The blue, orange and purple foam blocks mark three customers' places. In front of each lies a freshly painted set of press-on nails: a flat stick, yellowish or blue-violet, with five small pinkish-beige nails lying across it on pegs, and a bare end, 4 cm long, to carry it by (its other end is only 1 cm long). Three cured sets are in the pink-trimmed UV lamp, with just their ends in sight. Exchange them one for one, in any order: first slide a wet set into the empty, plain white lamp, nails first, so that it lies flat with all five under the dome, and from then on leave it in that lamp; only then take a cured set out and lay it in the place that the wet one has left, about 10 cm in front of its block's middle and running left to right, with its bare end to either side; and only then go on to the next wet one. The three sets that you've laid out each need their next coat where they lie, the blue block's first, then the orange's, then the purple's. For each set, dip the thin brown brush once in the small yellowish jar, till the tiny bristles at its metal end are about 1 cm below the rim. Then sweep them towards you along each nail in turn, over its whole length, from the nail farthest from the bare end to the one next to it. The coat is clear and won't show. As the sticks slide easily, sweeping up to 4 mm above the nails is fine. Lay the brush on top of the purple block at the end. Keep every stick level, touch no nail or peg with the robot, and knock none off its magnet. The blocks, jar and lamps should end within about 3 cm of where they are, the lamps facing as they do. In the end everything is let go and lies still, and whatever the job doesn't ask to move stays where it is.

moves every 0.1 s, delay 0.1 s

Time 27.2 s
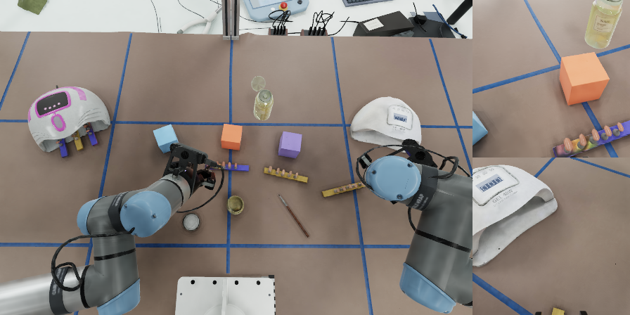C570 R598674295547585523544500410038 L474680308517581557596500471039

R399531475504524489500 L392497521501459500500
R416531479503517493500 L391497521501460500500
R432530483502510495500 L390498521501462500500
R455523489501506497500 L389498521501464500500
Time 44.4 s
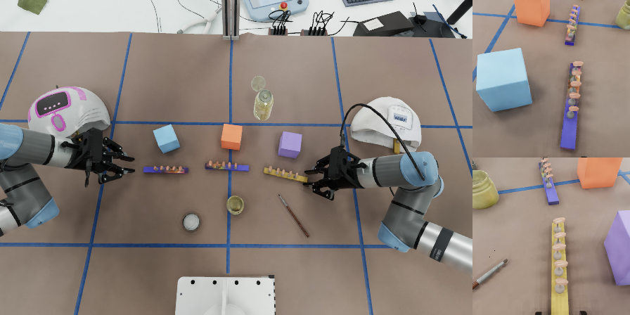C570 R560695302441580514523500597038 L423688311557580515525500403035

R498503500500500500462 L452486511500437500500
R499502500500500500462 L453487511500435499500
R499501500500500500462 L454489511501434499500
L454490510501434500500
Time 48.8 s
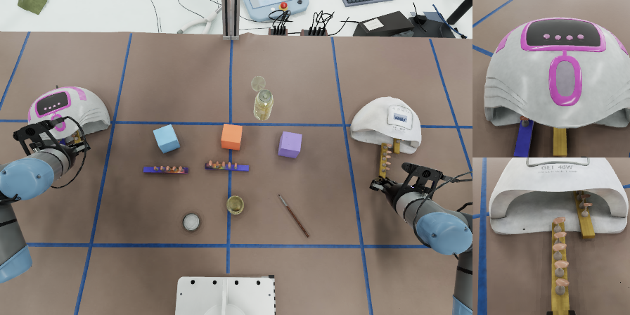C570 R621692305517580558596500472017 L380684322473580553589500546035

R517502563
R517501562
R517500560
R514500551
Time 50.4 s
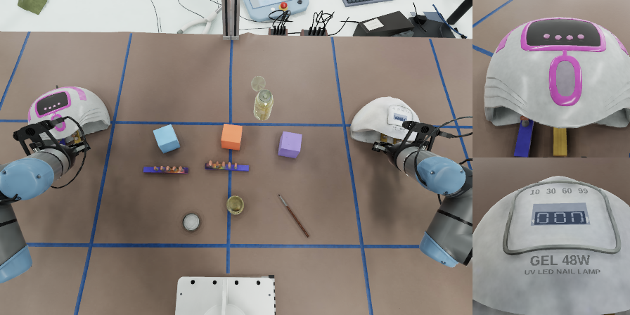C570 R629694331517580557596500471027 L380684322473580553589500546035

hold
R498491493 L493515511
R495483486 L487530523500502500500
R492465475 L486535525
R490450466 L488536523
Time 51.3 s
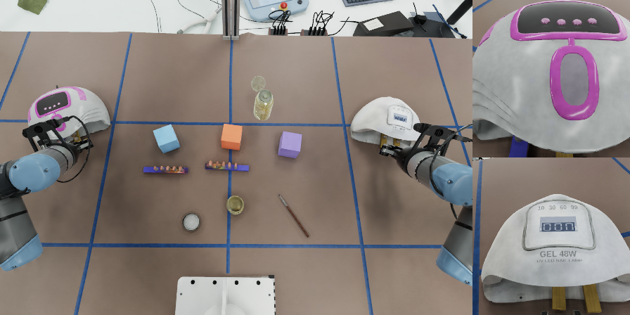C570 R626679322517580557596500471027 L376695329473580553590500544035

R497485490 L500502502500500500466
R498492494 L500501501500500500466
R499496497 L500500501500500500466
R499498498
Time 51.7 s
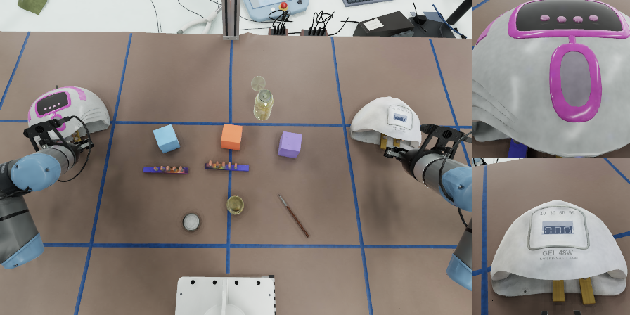C570 R625675319517580557596500471027 L376695329473580553590500544026

L500500500500500500475
L501500500500500500483
L505496490500500500483
L510492481500500500484
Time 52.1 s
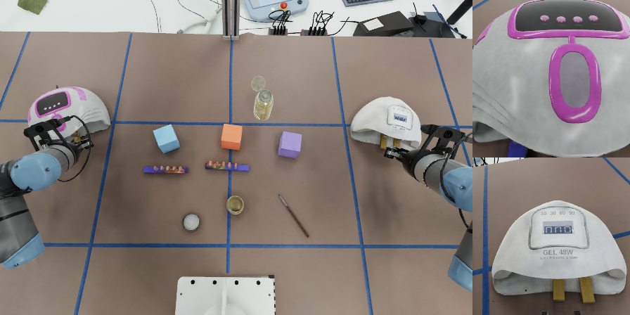C570 R625675319517580557596500471027 L376695329473580553590500544018

L518490464
L525489450
L530488440
L533487434
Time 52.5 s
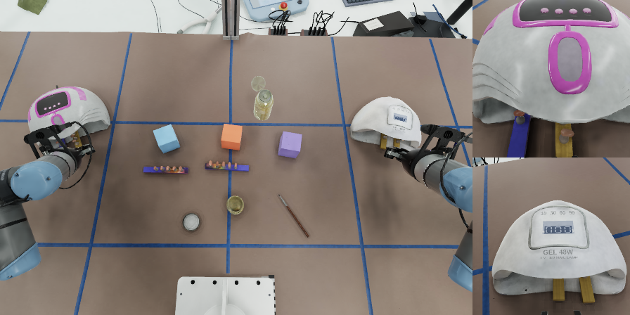C570 R625675319517580557596500471027 L381693321473580553590500544018

L541483429500503500490
L548478425500506500490
L556476425501512500490
L563474426501518500490
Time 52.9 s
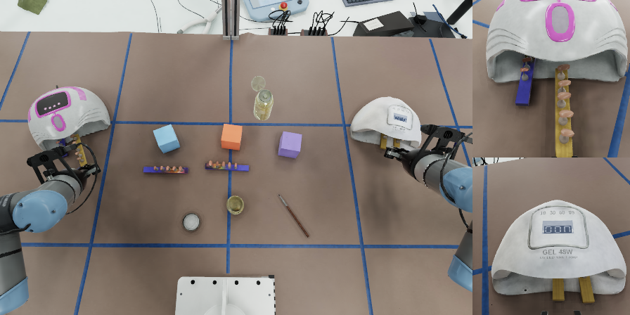C570 R625675319517580557596500471027 L391689304475580554591500542018

L572477438500524500490
L581479449500529500490
L589484465500534500490
L596487477500538500490
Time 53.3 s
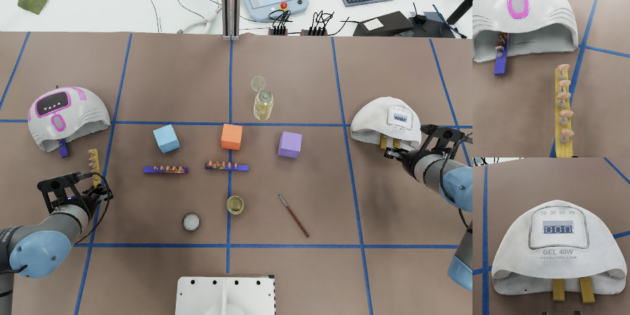C570 R625675319517580557596500472027 L408684289486580558598501522018

L600490489500542500490
L601492497500544500490
L600495503500546500490
L600496507500548500490
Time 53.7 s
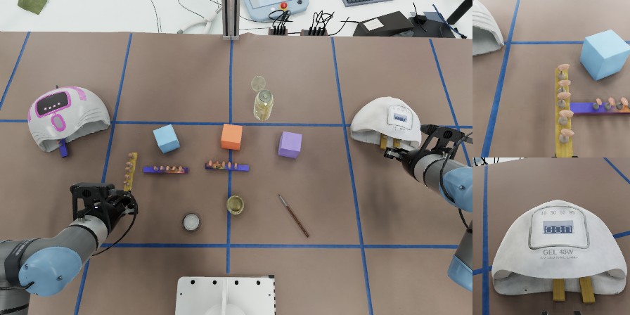C570 R625675319517580557596500472027 L432682287507580559599500487018

L599497511501549499490
L598497513501550499490
L597498515501550499490
L597498517501550499490
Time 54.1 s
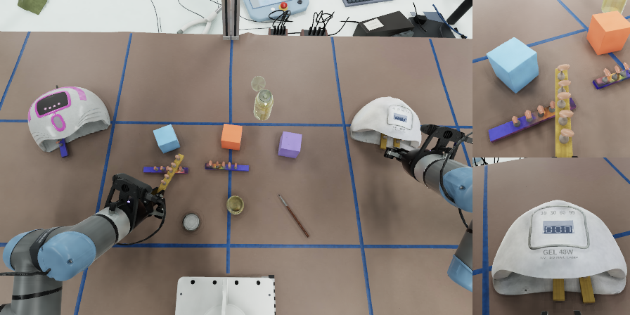C570 R625675319517580557596500472027 L456682289530581551586500449018

L597498517501550499490
L597498518501549500490
L598498518501548500490
L599498519501547500490
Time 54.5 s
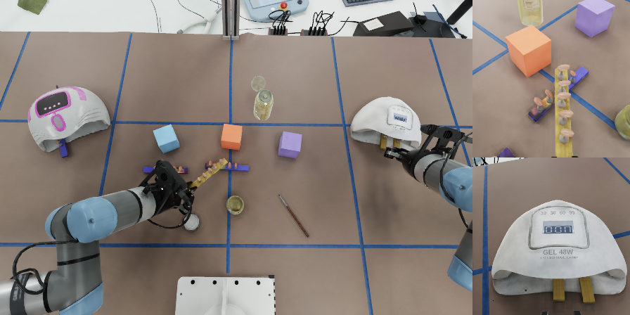C570 R625675319517580557596500471027 L479682293548580534558500419018

L600499519500544499490
L602499520500542499490
L603500521500539499490
L605501522500535499490
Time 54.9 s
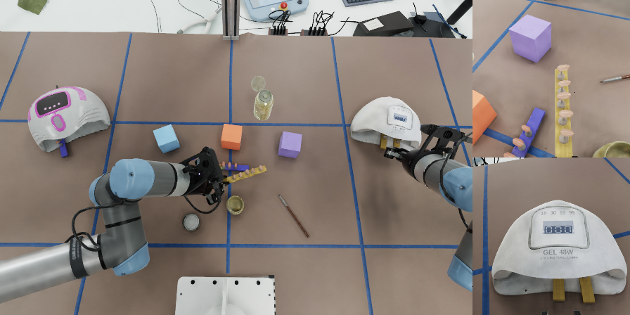C570 R625675319517580557596500472027 L504682297558580515525500403018

L598508522500528500490
L591515521500522500490
L569523516500515500490
L550529512500509500490
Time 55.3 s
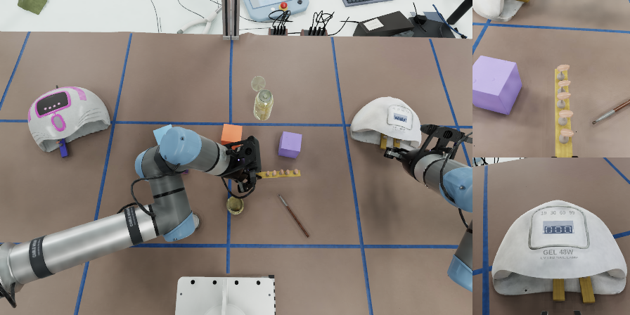C570 R625675319517580557596500471027 L527685302560580501502500400018

L530524507500505500490
L517517504
L509510501
L505506499
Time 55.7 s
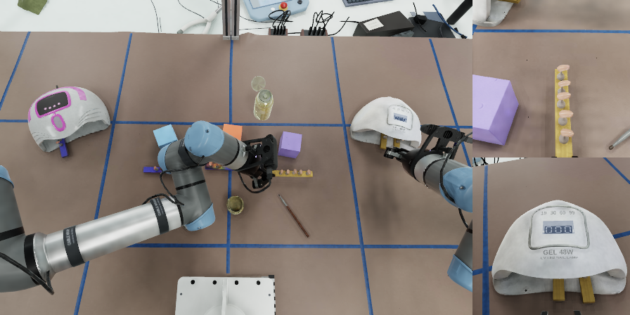C570 R625675319517580557596500471027 L534690304560580499499500400018

L503503498
L502502498
L501501498
L501500498
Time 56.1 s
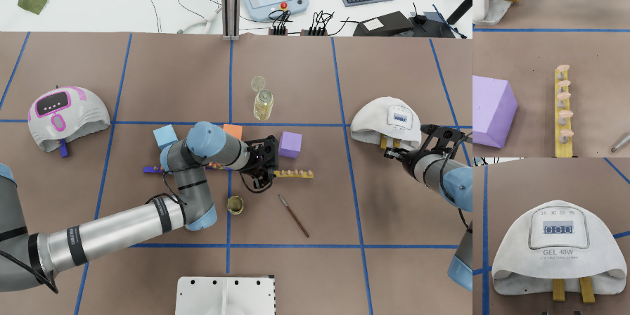C570 R625675319517580557596500471027 L534691304560580499498500400018

hold
hold
hold
hold
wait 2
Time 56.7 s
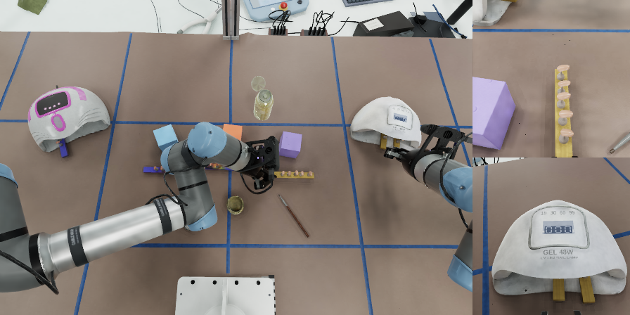C570 R625675319517580557596500471027 L535691304560580498498500400018

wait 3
L499508500
L499515500
L499519500
L500519499
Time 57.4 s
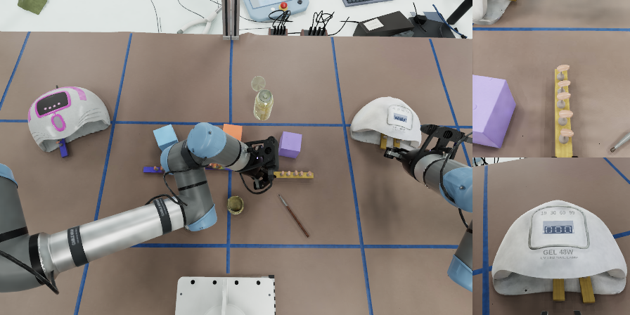C570 R625675319517580557596500471027 L534693304559580499498500400018

L502513499
L502509500
L502505500500499500518
L502502500500499500517
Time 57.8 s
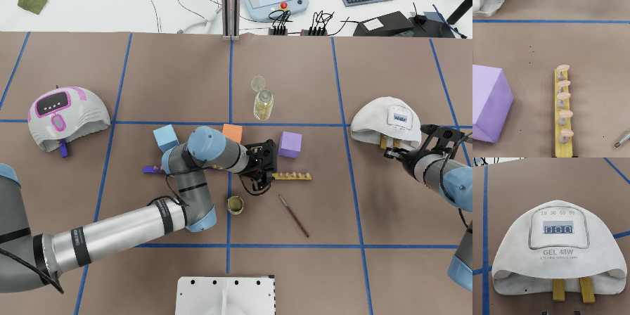C570 R625675319517580557596500471027 L534696304559580499498500400018

L502501500500499500517
L502500499500500500518
L502500499500500500516
hold
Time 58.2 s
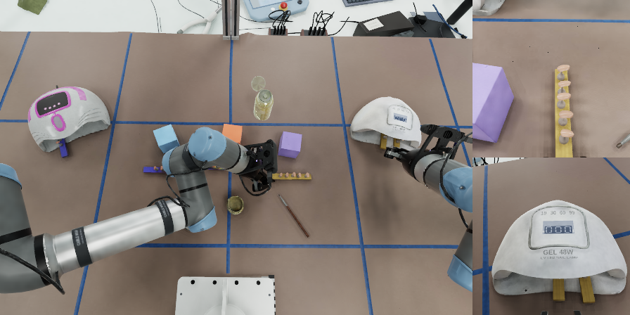C570 R625675319517580557596500471027 L534697304559580499499500400035

hold
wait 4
R489501499 L492492501
R478502498 L484484501
R455503496500492500500 L467471501500499500500
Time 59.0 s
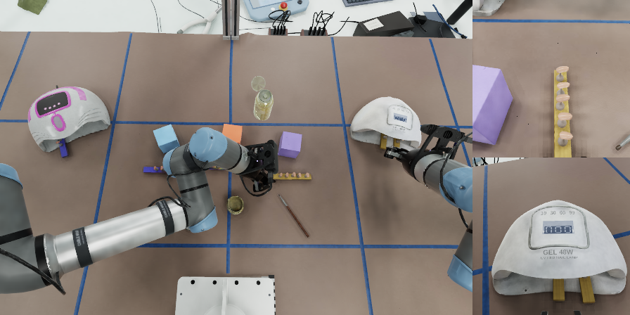C570 R624675319518580557596500471027 L534696303559580499499499400035

R435503495500485500500 L451461503500497500500
R420504492500474500511 L431459504500491500500
R411504490500465500511 L416460505500486500500
R408504486500457500511 L404467505500478500500
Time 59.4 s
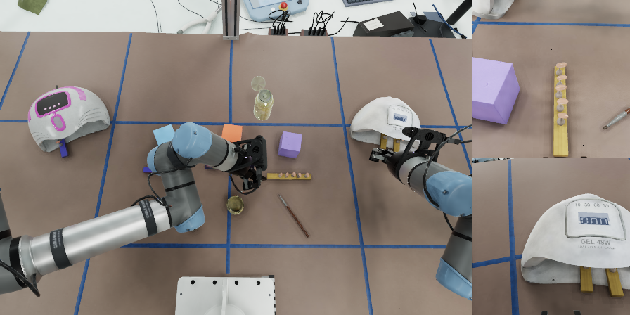C570 R609676318509580559599500485027 L522687304559580501503499400035

R409505484501452500511 L397474506500473500500
R412505480501448500500 L394481506500467500500
R414505478501446500500 L393486507501463500500
R417505476500444500500 L394490507501460500500
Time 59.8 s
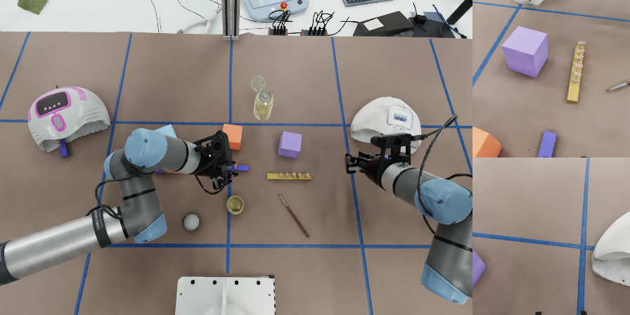C570 R587677314485580558597499525038 L497682306557581515526500403035

R418504475500443500500 L395493505500457500500
R418504477500442501500 L396494505500455500500
R419503479501442501500 L397495505500454500500
R417503484501443501500 L398496505501453500500
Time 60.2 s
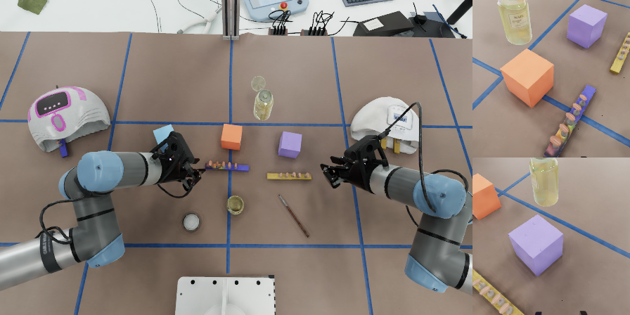C570 R567679309460581544574500567038 L472681307548581534558500419035

R416503489501444501500 L398496505501452499500
R412503497501446501500 L399497504501452499500
R410503504501448501500 L399497504501452499500
R410506510500455501500 L398497504501452500500
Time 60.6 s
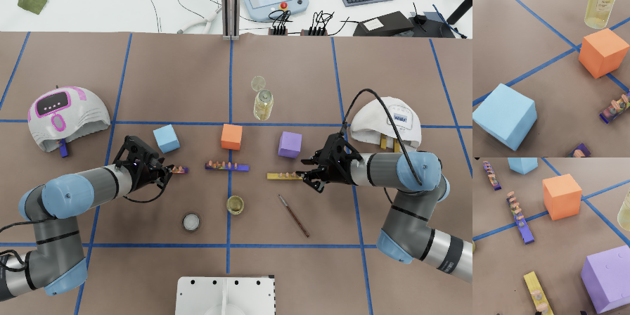C570 R547680307445580522537500593038 L448680309531581550585500448035

R410509514500461501500 L398498504501453500500
R424513513500473500500 L397498504501454500500
R437516512500482500500 L396498504501455500500
R457513508500490500500 L394498503501457500500
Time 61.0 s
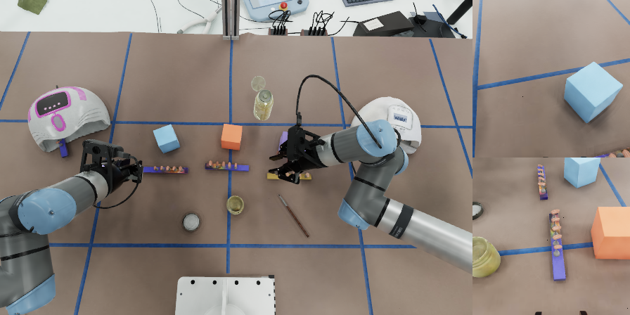C570 R527683310440580505507500600038 L424680310509581559599500485035

R473509505500495500500 L392498503501459500500
R485506502 L390498504501462500500
R491503500 L389498504501465500500
R495501499 L392501505501471500500
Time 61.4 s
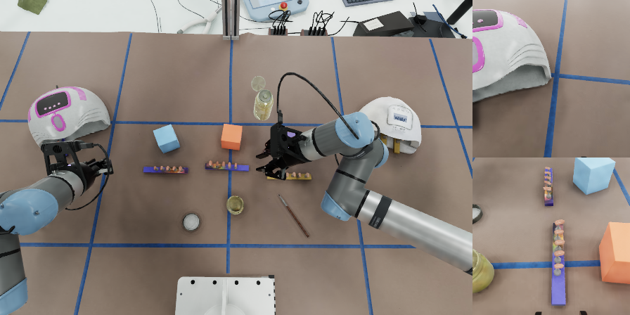C570 R521685311440580502504500600038 L398680311489580559598500518035

R497501499 L395504506501477500500
R498500499 L414511509500485500500
L432517512500491500500
L455515510500495500500
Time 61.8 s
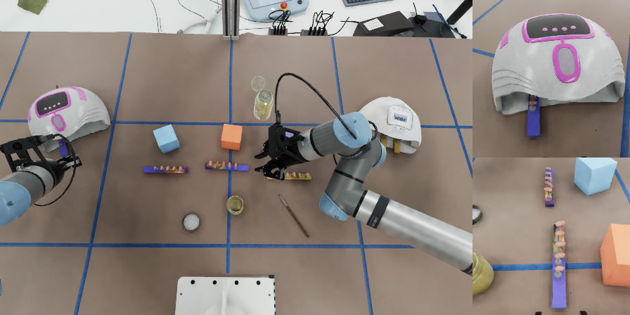C570 R520686311440580502503500600038 L375682313479580556594500535035

L473511507
L485506504
L492503502
L495501501
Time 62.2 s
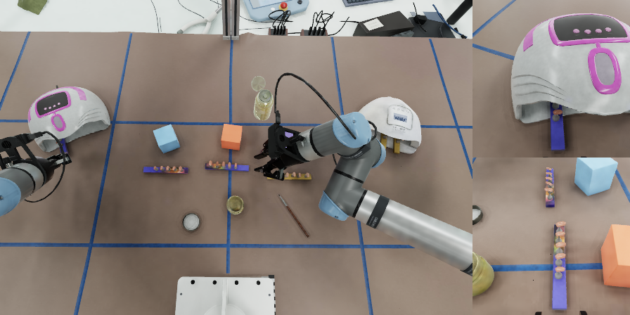C570 R520686311440580502503500600038 L370684315478580556593500537035

L497500501
L497500501
hold
hold
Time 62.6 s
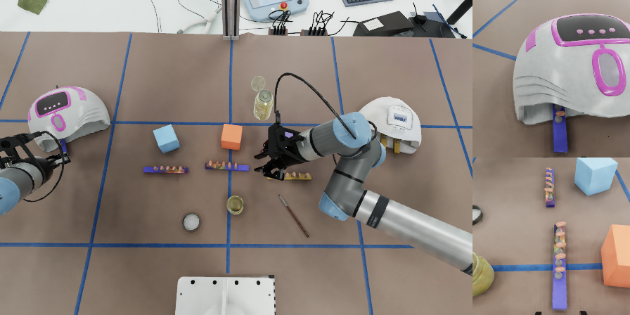C570 R520685311440580502503500600038 L369685315478580556593500537035

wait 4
R485515501
R470530501500502500500
R468536501
R469536500
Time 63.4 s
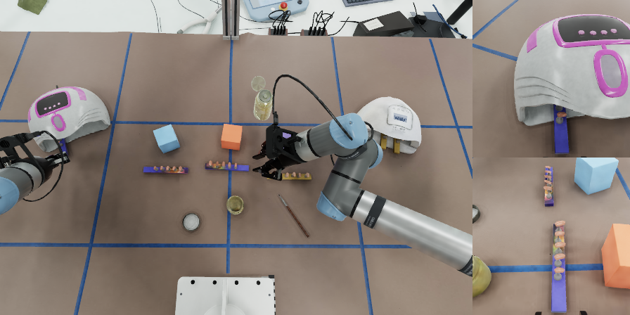C570 R518688311440580502504500600038 L368684315478580556593500537035

R479527499
R487517499
R492510499
R495505499
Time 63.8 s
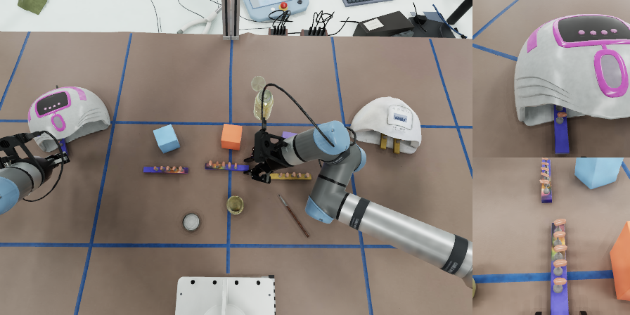C570 R512695311440580503505500600038 L368685315477580556593500537035

R497503499500500500462
R498502499500500500462
R498501500500500500462
R499500500
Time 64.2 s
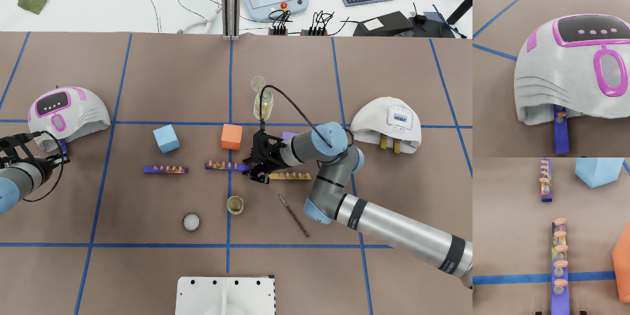C570 R512696311440580503505500600023 L368685315478580556593500537035

R500500500500500500478
R500500500500500500483
R501488500500500500483
R502477500500500500483
R515458497500506500490
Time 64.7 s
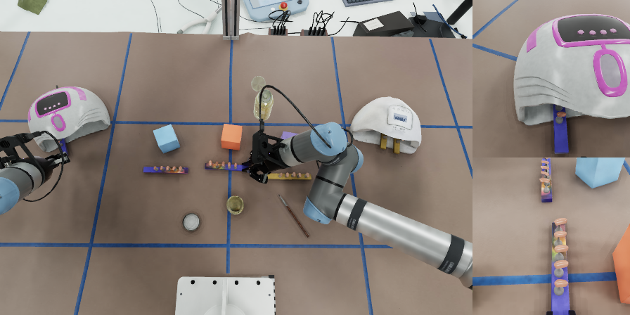C570 R511695311440580503505500600017 L369684315478580556593500537035

R529444496500511500490
R549444492500522500490
R565449489500531500490
R578461486500540500490
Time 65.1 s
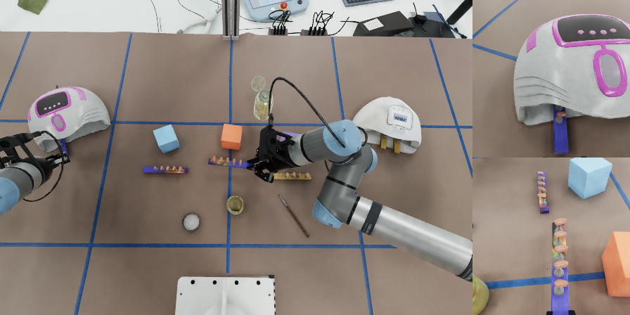C570 R519683310441580510516500599017 L369684315478580556593500537035

R585471483500547500490
R588480482500553500490
R589485482501556500490
R589490483501558500490
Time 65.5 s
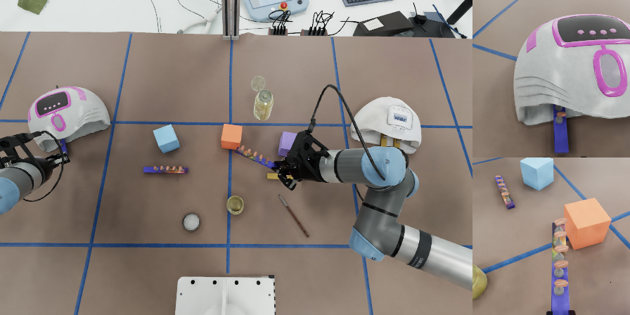C570 R539677305450580532554500584017 L369684315478580556593500537035

R589492483501560500490
R589494483501560500490
R589496482501560500490
R591498482501560500490
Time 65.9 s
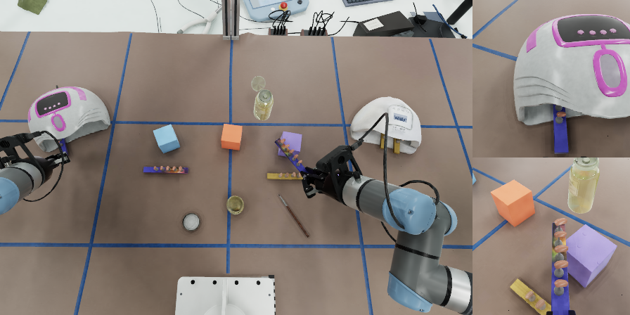C570 R560676301472581552588500548017 L369684315478580556593500537035

R592499481502559500490
R595503480502556500490
R598506479502554500490
R592517485502546500490
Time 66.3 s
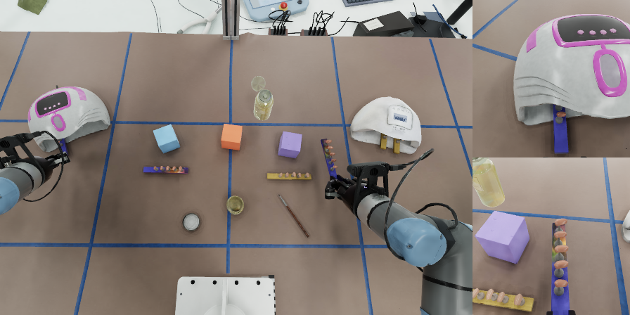C570 R582677296500581559600500501017 L369684315478580556593500537035

R586526491501538500490
R567531503501527500490
R551533512501517500490
R534525513500510500490
